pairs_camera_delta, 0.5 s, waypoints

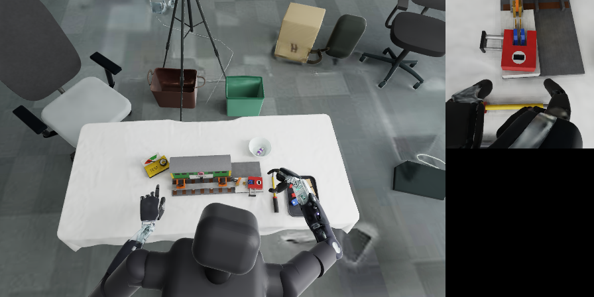R 222 152 1191, -61 35 71, 1 -89 45, 69, tips 18 -2 125, 22 92 147, 6 39 86, -11 34 83, -29 33 81. L -268 184 1066, -8 -49 87, -15 -86 -50, 55, tips -35 -3 127, -37 80 145, -11 34 85, 6 36 82, 22 39 80. Camera 1197, 2 -46 -89

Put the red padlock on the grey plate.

R: position x=-41 y=+11 z=+23 rotation rx=-0.6 ry=-1.3 rz=+1.2 grip=+8 thumb thumb_x=+0 thumb_y=+1 thumb_z=+0 | L: position x=+0 y=+0 z=+0 rotation rx=+0.0 ry=+0.0 rz=+0.1 grip=+5 index index_x=+0 index_y=+0 index_z=+0 ring ring_x=+0 ring_y=+0 ring_z=+0
